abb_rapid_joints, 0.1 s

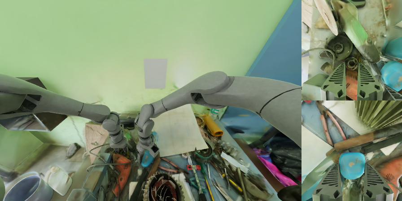R joints 45 1 -127 -82 -34 41 36, 404 69 40, 5 2 -100, -72 69 -2, 98. L joints -52 51 141 -106 -149 21 42, 439 244 33, 7 1 -100, 5 -100 0, 48. Base. Camera 51 25 703, 86 1 -51, 1 -100 -1
T_ROB_R: MoveAbsJ [44.6,1.0,-126.9,-82.2,-34.2,41.2,35.9], vmax, fine, tool0;
T_ROB_R: g_MoveTo 97.7;
T_ROB_L: MoveAbsJ [-52.5,50.9,140.9,-106.4,-149.1,21.5,42.3], vmax, fine, tool0;
T_ROB_L: g_MoveTo 48.0;
Set_base [0.0,0.0,0.0];

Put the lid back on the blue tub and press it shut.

T_ROB_R: MoveAbsJ [47.9,-0.4,-125.5,-85.8,-31.0,41.7,37.9], vmax, fine, tool0;
T_ROB_R: g_MoveTo 74.9;
T_ROB_L: MoveAbsJ [-55.9,52.9,141.1,-109.1,-150.8,23.0,44.6], vmax, fine, tool0;
T_ROB_L: g_MoveTo 41.1;
